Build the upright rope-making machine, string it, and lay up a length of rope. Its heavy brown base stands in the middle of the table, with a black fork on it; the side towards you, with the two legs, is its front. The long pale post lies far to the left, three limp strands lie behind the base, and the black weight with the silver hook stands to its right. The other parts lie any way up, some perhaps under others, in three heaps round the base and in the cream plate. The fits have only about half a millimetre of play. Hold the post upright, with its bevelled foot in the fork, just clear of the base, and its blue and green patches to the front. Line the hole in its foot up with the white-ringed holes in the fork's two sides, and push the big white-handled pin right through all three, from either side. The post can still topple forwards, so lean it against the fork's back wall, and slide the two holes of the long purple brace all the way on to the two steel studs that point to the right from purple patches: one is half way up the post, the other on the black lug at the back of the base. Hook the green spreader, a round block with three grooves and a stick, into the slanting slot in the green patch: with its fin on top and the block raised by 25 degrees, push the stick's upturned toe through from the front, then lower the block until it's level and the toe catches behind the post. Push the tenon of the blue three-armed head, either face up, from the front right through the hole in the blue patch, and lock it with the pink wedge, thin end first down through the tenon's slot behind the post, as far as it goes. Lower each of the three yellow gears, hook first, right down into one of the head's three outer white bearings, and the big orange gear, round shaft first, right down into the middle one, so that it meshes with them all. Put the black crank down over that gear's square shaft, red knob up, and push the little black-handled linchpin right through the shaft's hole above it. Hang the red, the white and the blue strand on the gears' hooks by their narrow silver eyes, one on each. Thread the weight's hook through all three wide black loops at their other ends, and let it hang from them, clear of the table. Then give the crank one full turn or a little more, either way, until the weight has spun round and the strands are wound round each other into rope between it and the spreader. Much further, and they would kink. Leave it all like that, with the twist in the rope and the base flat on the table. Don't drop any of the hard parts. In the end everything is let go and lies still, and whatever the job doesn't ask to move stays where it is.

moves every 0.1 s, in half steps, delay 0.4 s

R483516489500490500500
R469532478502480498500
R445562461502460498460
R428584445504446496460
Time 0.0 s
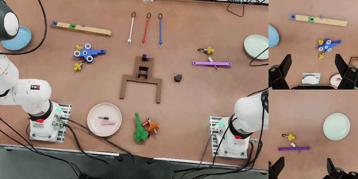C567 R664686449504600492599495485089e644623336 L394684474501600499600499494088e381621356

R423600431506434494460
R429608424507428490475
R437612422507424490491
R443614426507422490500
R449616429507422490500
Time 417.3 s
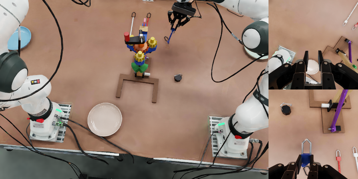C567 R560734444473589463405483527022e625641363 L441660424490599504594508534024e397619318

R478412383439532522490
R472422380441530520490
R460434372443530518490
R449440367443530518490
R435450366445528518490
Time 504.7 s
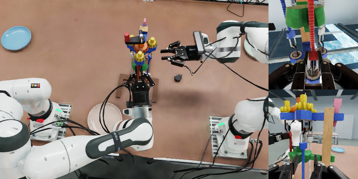C567 R534705381400500492493501600036e631618308 L505698361493479597400497492021e407658263

L498518504
L500524504
L502526502498500500490
L504528504
L504528506
L505530508
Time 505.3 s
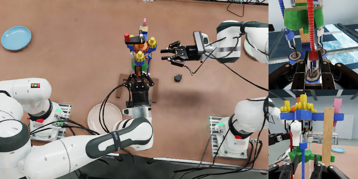C567 R534705381400500492492501600036e631618308 L504699362493479598400497492021e407659263

L505530508
L507530508
L507528508
L506532506
L506536506
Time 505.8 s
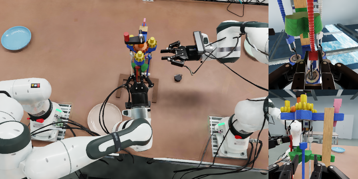C567 R534705381400500492492501600036e631618308 L504702361492480598400496491021e407660263

L506540504
L500500500500500500490
L500500500
hold
hold
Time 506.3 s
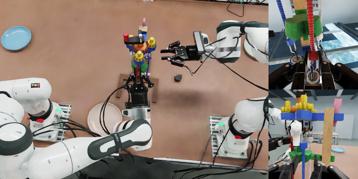C567 R534705381400500492492501600036e631618308 L504703362492478597401495491021e408661262

hold
Le500498500
R516522507502494496500 L500500500500500500515
R533544514505488492500 L500500500500500500515
R558574526511480483531 L503506478500500500515e498496502
R571596546515474477531 L503510458500500500506e496500498
R574610555516468475529 L495516428498498498500
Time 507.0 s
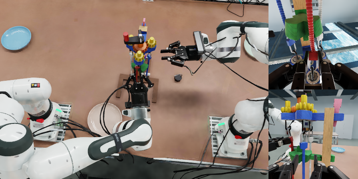C567 R534706380400501492492501600036e632618309 L504703362492477597401495491021e408662262

R568614560516464475515 L486522407496496496500
R560614556516462475500 L441520418489486487500
R554612553516462475500 L402518438485478479500
R551610549516460475500 L370516470482470473500
R551606545516460475500 L355518493478468467500
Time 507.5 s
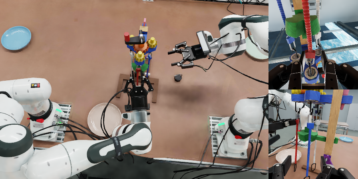C567 R546718382404518478477495597066e633618317 L503704357492477597401495491036e407662261

R553606545516460473500 L345524518475464462500
R555608543518460473500 L342530530471462460500
R557614542516460473500 L340536540469462458500
R557620540516460473500 L343542546469460458500
R559630540514460473500 L343546552469460458500
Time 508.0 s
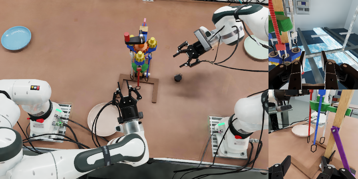C567 R561738389420543458450492586067e636623336 L482706346472486595404510473036e398659260

R561638540514462473500 L345550556469458458500
R554628535511468479500 L350554560469456456500
R546616529507474484500 L356560565469456456500
R525582518501482492500e508546566 L364564571469456454500
R511554511500488498500e513536549 L369566577471456454500e450438563
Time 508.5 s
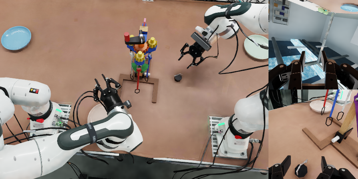C567 R575757396443564449429494571067e636628348 L454709355448511584420528447036e389648266

R498532506498494502500 L377566582473454452500e459452553
R494520502 L381566586473452452500
R494516500 L392566593473450452500
R492516499 L400562599473448452500
R492516499 L417556610473446452500
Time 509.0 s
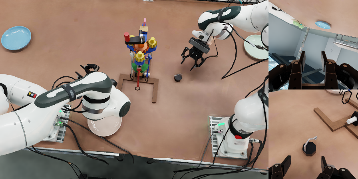C567 R581770399454571446422498563067e636634356 L431715367434539565445534424036e380638274

R494514500 L430550619471446452500
R498510500 L454546631471444452500
R500504502e515506509 L477548638467444450500
Re516502503 L519546639467448454500
R500496500 L553542641465452456500
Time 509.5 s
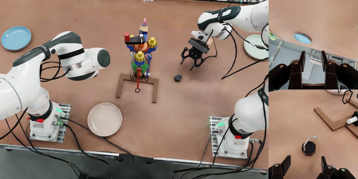C567 R580771399454570445422498562067e637635358 L410725388437571531487530406036e380630285

R502496500 L576536621470462464500
L585530603474468470500
R500498496 L566524566481478481500
R500498496 L546516533487484491500
L525508510492490499500
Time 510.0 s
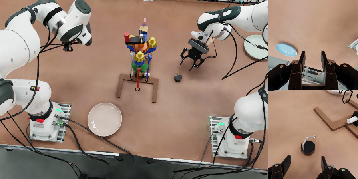C567 R580772400453569445422496562067e639637360 L408729412456590503522514404036e391621307

L512502499496492500500
L506498498498494502500
L506500496498494502500
L506500498498494502500
L504502500
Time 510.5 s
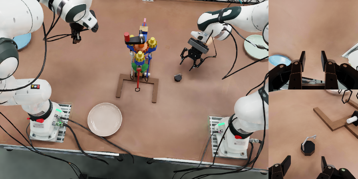C567 R580772400454569445422497562067e639637360 L416732421464593493530505405036e391618328

L502504502
L500506504
L500506504
L502504502
hold
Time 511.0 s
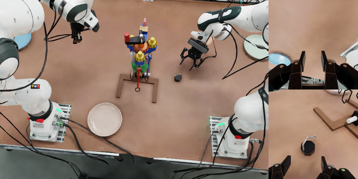C567 R580772400454569445422497562067e639637360 L416731420463592492532505405036e391618328

hold
hold
hold
hold
hold
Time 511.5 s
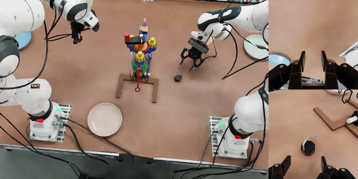C567 R580772400454569445422497562067e639636360 L416732421463593491533504406036e391618330

hold
R489516491
R481530479
R472544468500500498500
R463552462
R464544472
R462540476
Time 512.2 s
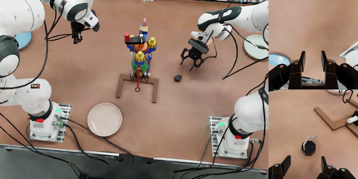C567 R581773399454570445422498562067e639636360 L417732421463593491533504406036e391618330

R465534484498504504500e508524528
R465532486496506504500e512524527
R471524490496506506500
R475520492496504506500
R480520495496504504500
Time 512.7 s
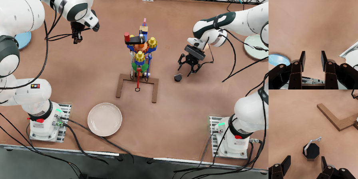C567 R578779393457572445420499561067e637637360 L417732421463593491533504406036e391618330

R480518495496504504500
R478520493496504504500
R477522491496504504500e518522525
R475520492496504504500e520524525
R480516493496504504500
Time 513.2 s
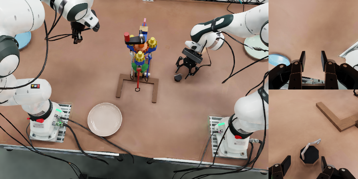C567 R575783390457572446421499561067e638639362 L417732421463593491533504406036e391618330

R486514497496502504500
R492510501
R492508503
R492508503
R490508503
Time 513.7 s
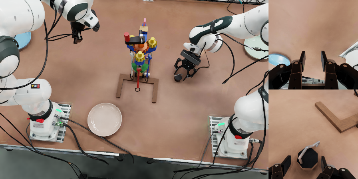C567 R573785389456572446422499562067e639640364 L417732421463593491533504406036e391618329

R490508503
R492506505
R494504506
R496502506
R498500504
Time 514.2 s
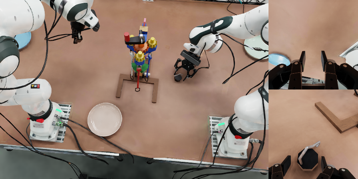C567 R573785388456571446422499562067e640640364 L417732421463592491533504406036e391618329

hold
hold
R500496498
R502496498
R502496498
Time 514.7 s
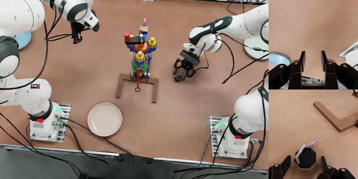C567 R572786389454570445422498563067e640642366 L416732420463592491533504406036e391618329

R502498498
R502498498
R502498498
R502498498
R502498498
R502498498
R502498498
R502498498
hold
R502498498500500500460
R502498500500500500460
R502498500500500500460
R502498500500500500460
R502498500500500500460
R502498500500500500460
R502498500500500500460
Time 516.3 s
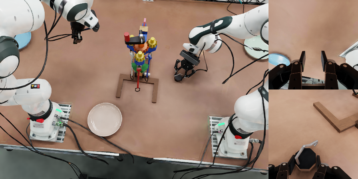C567 R572786389455570445422498562044e640642366 L416732420463592491533504406036e391618329

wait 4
R500484498
R500470498
R498452498
R498438500
R498434498
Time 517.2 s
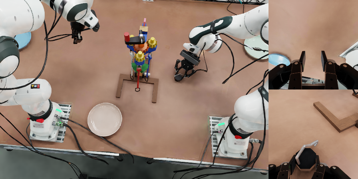C567 R572786389455570445422498562044e640642365 L416732420463593491533504406036e391618329

R496432496
R494452494
R492470495
R488486495500506504490
R486494495498506504490
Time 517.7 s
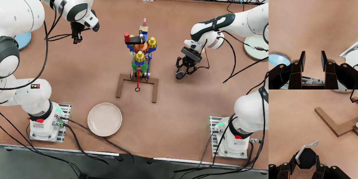C567 R573778390456570444421499561044e640638361 L416732420463593491533504406036e391618329

R484496497498506506490
R484496501498506504490
R488498503500504504490
R492500505
R496502504
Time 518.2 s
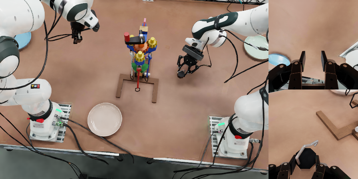C567 R573773389457571444421500561044e639634357 L416732420463593491533504406036e391618329

R498504504
R498504502
R498504500
hold
hold
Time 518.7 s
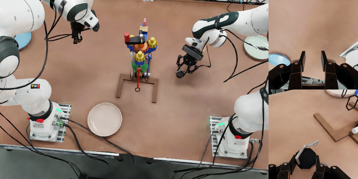C567 R572773389455570445422499562044e640634357 L416732420463593491533504406036e391618329

hold
hold
R497494508511510491490
R491484515521520483490
R489474515530530472490
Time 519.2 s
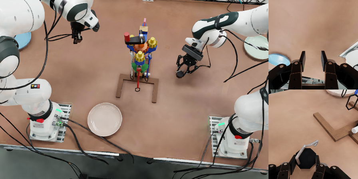C567 R572773389455570445422498562044e639634356 L416732420463593491533504406036e391618329

R493460510536536462490
R494452500535542458490
R494450494533546456490
R491454485527550458490
R487460481522556463490
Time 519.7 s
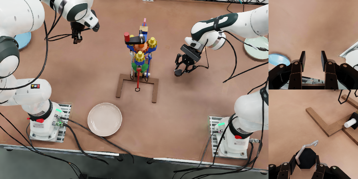C567 R569773393453577456429496570044e638631352 L416732420463593491533504406036e391618329

R480468473516560469490
R476472469512564475490
R470478464509564481490
R467480460507566486490
R463484456505566490490
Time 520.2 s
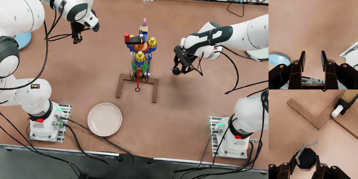C567 R565768391465592483452498588044e629622333 L416732420463593491533504406036e391618329

R459484453506568494490
R457486449506568498490
R454488447506568500490
R452488445508568501490
R450490443508566503490
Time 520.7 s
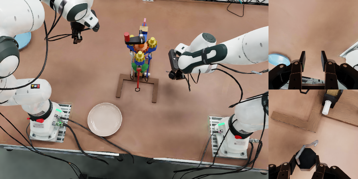C567 R559767383472596498491500600044e625620323 L416732420463592491533504406036e391618329

R446492441510564505490
R446494439512564507490
R442498440515568509490
R436502434517574513490e421520369
R425510423523580513490e396538312
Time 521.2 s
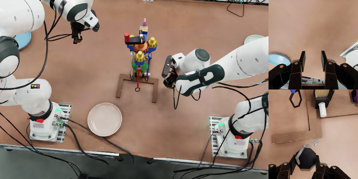C567 R550768371474596510533499594044e622620318 L416732420463592491533504406036e391618329

R416520411531582512490e382562261
R403530402543580513490e374602199
R392534407553574515490e388650157
R371530428569552520490e413698143
R352520445580528523490e450744155
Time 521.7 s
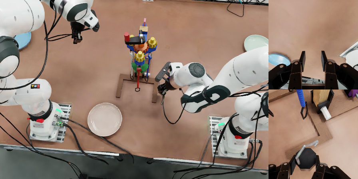C567 R539767359473594521565502576044e617623304 L416732420463592491533504406036e391618329

R348506470582500525490
R351494486578482527490
R362484499568472530490
R370476500558466530490
R399472515542472525490
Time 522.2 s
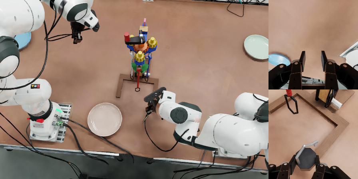C567 R524776340477582553585490552044e604644263 L416732420463592491533504406036e391618329

R425470525527480518490
R448468531513488515490
R458470533505492512490
R461470517499494510490
R462472500499494508490
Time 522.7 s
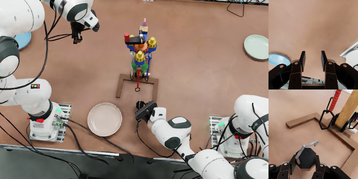C567 R509779343461557572578479559044e602677239 L416732420463592491533504406036e391618329

R463474484498492506490
R464474472498492506490
R464474470498492506490
R466474472500492506490
R472474476500492504490
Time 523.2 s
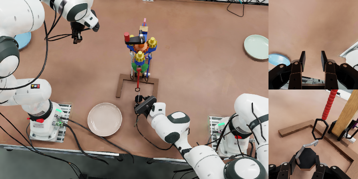C567 R508778351460555573579480558044e598682239 L416732420463592491533504406036e391618329

R481478483
R492484493
R500492498
R504498502
R508502503
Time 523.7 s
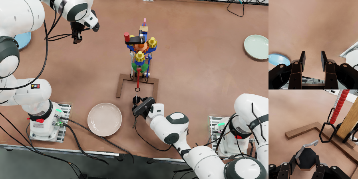C567 R504776348455554572577482561044e598682239 L416732420463592491533504406036e391618329

R508502503
R508502503
R506502504
hold
hold
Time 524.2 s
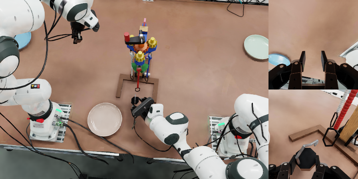C567 R503775347455554571576481562044e599681239 L416732420463592491533504406036e391618329

hold
hold
hold
R500502504
R503502510500502502490
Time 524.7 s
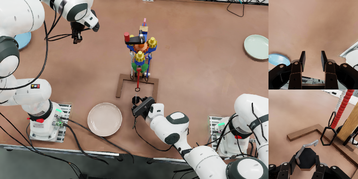C567 R504775348455554571576481562044e599681239 L416732420463592491533504406036e391618329

R505502514
R505502518
R503502520
R503502520500500504490
R501502520
R503504518
R501506518
R501508516
R501508516
